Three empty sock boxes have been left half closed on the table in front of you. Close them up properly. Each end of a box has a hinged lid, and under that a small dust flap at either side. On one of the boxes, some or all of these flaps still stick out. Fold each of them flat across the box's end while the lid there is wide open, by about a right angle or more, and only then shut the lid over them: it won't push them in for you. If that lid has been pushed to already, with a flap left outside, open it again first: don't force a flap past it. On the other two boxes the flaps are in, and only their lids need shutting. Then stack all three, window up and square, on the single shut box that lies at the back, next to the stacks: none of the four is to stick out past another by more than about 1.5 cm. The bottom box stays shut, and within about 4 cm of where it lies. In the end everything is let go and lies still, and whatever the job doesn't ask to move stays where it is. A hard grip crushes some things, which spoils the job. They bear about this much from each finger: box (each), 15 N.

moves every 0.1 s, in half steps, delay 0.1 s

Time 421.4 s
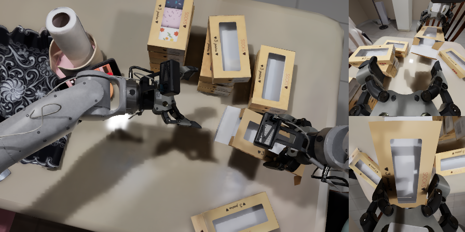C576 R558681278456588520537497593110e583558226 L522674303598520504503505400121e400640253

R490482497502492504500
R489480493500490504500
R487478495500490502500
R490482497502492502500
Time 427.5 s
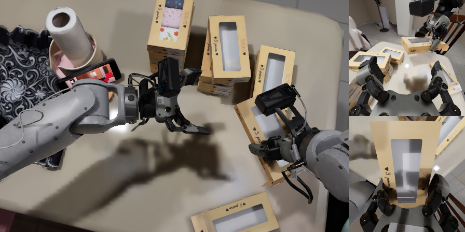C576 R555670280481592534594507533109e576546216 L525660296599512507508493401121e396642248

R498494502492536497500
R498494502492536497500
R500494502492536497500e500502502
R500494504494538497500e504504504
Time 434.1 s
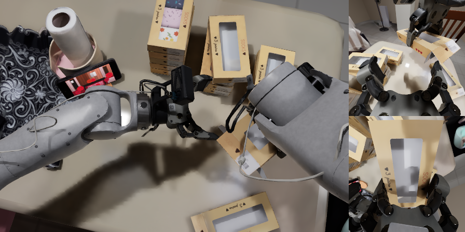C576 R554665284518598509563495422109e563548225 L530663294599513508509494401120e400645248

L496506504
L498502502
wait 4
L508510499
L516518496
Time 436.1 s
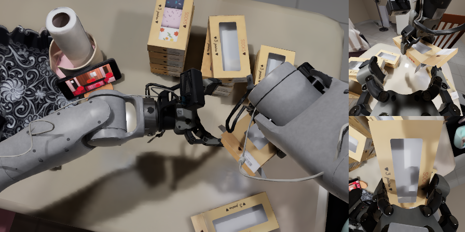C576 R554665284518598509563495422109e563548225 L533655289599513507508494401120e400645248

L471528509e488506481
L476516519
L478504524
L477506530
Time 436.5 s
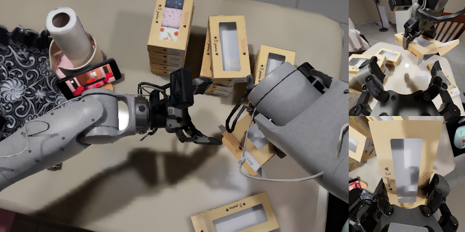C576 R554665284518598509563495422109e563548225 L528660292599514508508494401120e398645247

L482502524
L486500522
L488500517
L489500515
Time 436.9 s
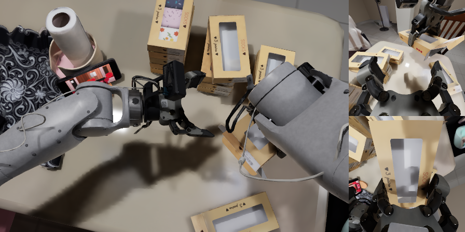C576 R554665284518598509563495422109e563548225 L526660295599514508509494401120e397644247

L489500515
L489498515
L489498515
L493498511
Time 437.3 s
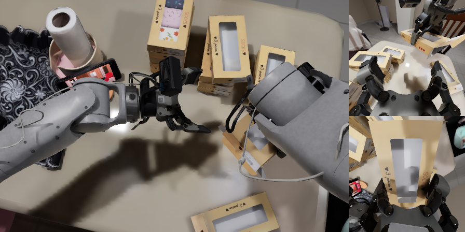C576 R554665284518598509563495422109e563548225 L524661298599514508509494401120e397643247

L497498506
L498498502
L498498502
L498498502
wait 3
L503500506
L505500510
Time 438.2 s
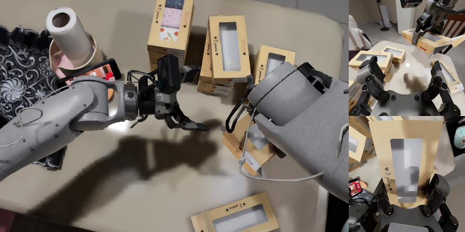C576 R554665284518598509563495422109e563548225 L523661299599514508509494401120e397643248

L509500509
L511500507
L513500507
L511502507
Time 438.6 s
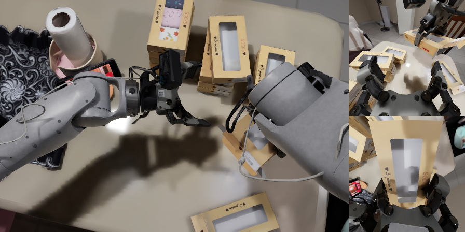C576 R554665284518598509563495422109e563548225 L525660301599513508509494401120e399643249

L511502505
L511502507
L511502507
L513504505
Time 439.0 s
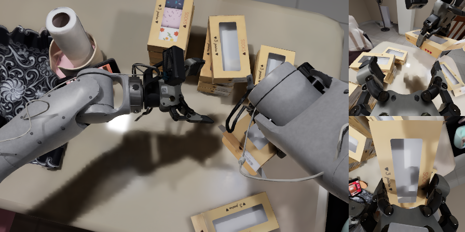C576 R554665284518598509563495422109e563548225 L527660303599513508509494401120e401644250

L515504505
L512504503
L512504503
L512504503
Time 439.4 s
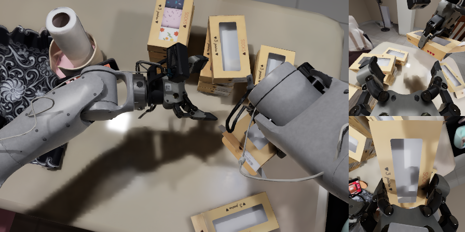C576 R554665284518598509563495422109e563548225 L528661304599513508509494401120e403644251

L512504503
L512504503
L514504503
L512504503
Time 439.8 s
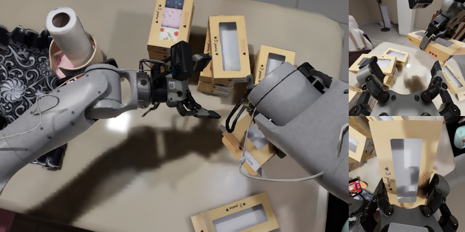C576 R554665284518598509563495422109e563548225 L530661305599513508509494401120e405645252

L512504497
L513504491
L513502489
L513502489
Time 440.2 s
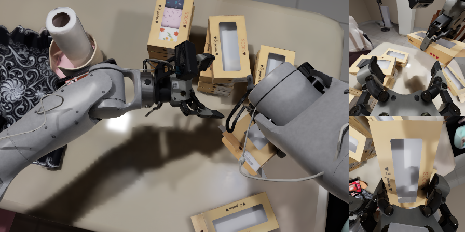C576 R554665284518598509563495422109e563548225 L532661305599513508509494401120e407645253

L513504489
L515506486
L507504485
L498502484
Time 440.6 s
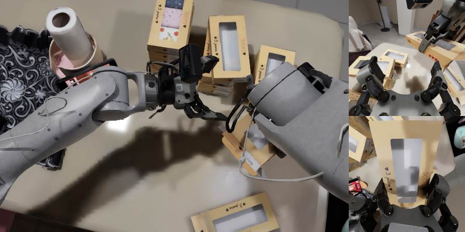C576 R554665284518598509563495422109e563548225 L534661303599513508509494401120e407645252

L495502486
L493504489
L491502489
L491502489
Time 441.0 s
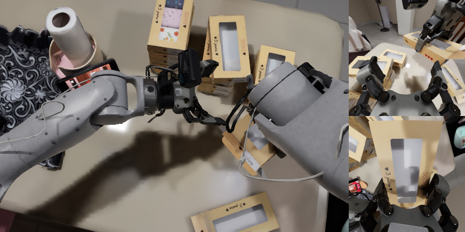C576 R554665284518598509563495422109e563548225 L533661301599513508509494401120e405646251

L493502489
L495502486
L495502486
L495504490
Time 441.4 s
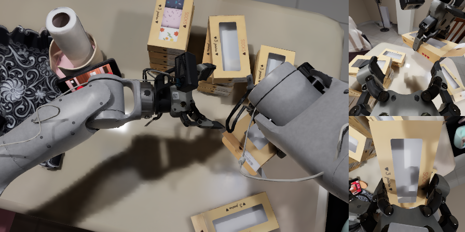C576 R554665284518598509563495422109e563548225 L531660298599513508509494401120e403646250

L497504490e499510490
L499502488e499510488
L500502484
L501502486
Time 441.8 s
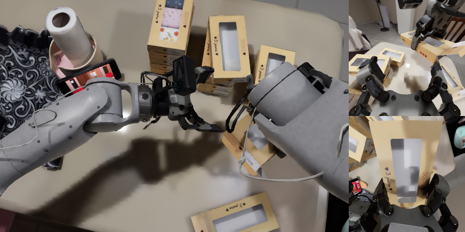C576 R554665284518598509563495422109e563548225 L531660297599513508509494401120e402646248

L501502488
L503504488
L505504485
L505504487
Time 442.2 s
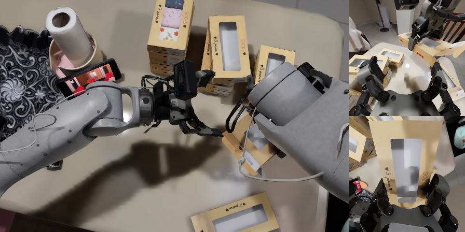C576 R554665284518598509563495422109e563548225 L531660295599513508509494401120e402647248

L507506489
L509506489
L513506489
L515504486
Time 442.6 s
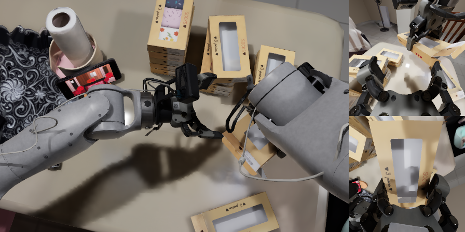C576 R554665284518598509563495422109e563548225 L533660293599513508509494401120e402647247

L513504491
L515504492
L516504496
L512504497
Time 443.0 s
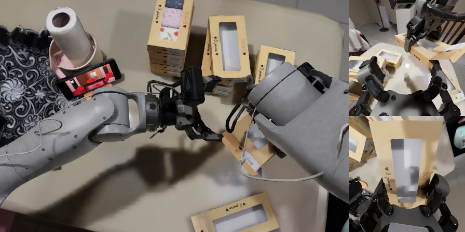C576 R554665284518598509563495422109e563548225 L535661292599513508509494401120e404648247

L508502499
L506504501
L506504503
L508502501
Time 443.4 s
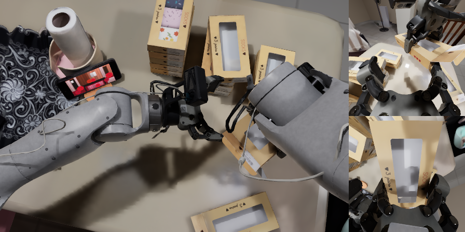C576 R554665284518598509563495422109e563548225 L536661293599513508509494401120e405648248

L506502497
L504502498
hold
hold
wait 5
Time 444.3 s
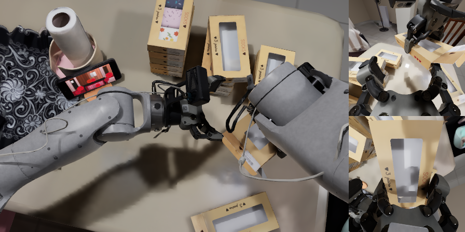C576 R554665284518598509563495422109e563548225 L537661293599513508509494401120e403648247

hold
R502500502 L478496480
R504502504 L454490462
R509502507 L441492454
R509500505e478496500 L461496472
R513498511502504500500e474496499 L484494480504490500495
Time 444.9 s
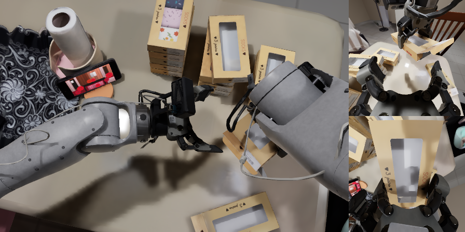C576 R555666285517598508563496422109e562548225 L528660286599514510511495401120e396647242

R522496518504508498500 L494488481510478499495
R529494523504512500500 L508488477512472499492
R531494525504516502500 L522490484512468499492
R537492530506522501500e493504507 L530490483512468499492e532546463
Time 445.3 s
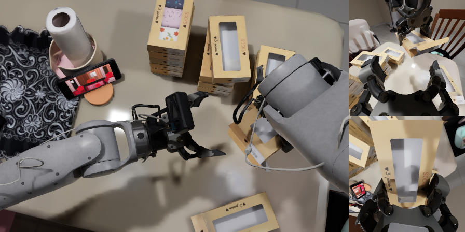C576 R559664288517598509557498418109e560549226 L530658285594512531530504405111e396650237

R544488536508526501500e489504507 L532490483512468497492e542550462
R546486540508526499500 L533490485510466497492
R546488540508528501500 L533490485512466497492
R546488538508528501500 L535488484512468497492
